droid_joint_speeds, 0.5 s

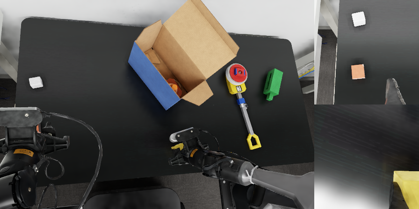R joints 58 96 -35 -25 25 65, 176 -93 51, 23 9 -97, 26 -97 -3, 35. L joints 11 58 -49 -10 53 14, 259 317 269, 57 -3 -82, -6 -100 0, 38. Camera 163 197 850, 22 -27 -94, -12 -96 25

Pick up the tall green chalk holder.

[-0.14, 0.49, -0.59, 0.27, 0.02, -1.03, 0.71, 0.00, 0.00, 0.00, 0.00, 0.00, 0.00, 0.62]
